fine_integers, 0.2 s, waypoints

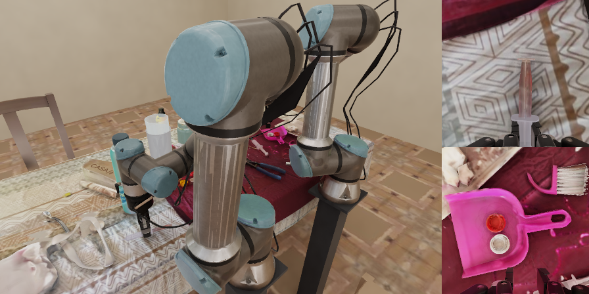R 470 -369 94, 0 0 -100, -74 68 0, 30. L 290 414 24, 0 0 -100, -94 34 1, 16. Camera -324 626 688, 66 -56 -50, -65 -76 0
46963,-36891,9437,12641,-28740,-36,3005,29030,41410,2388,18062,-25666,-64,1574

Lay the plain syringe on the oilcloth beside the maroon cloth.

46954,-36880,9417,12631,-28746,-36,2952,28963,41336,1913,18039,-25673,-52,26
